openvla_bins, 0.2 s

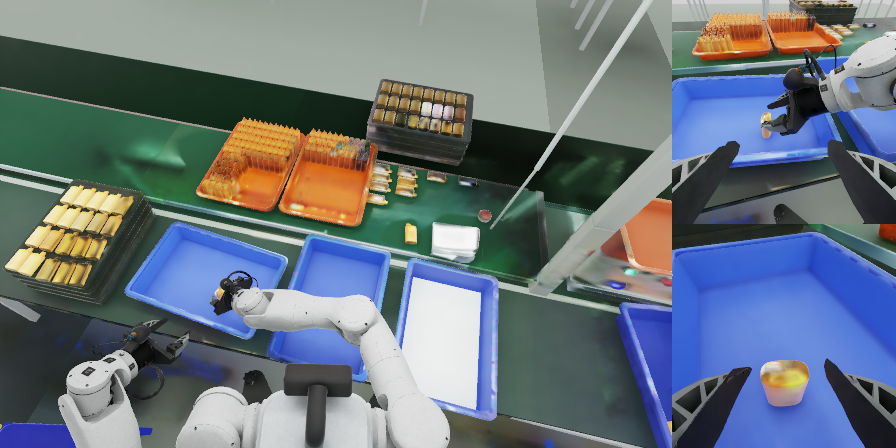R -387 221 1299, -63 -7 77, 63 -63 46, 70. L -434 279 1046, 35 -29 89, 91 34 -24, 82. Camera 1285, 3 -57 -82

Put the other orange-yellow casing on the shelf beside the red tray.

123 134 141 127 128 127 216 128 128 128 128 128 128 255
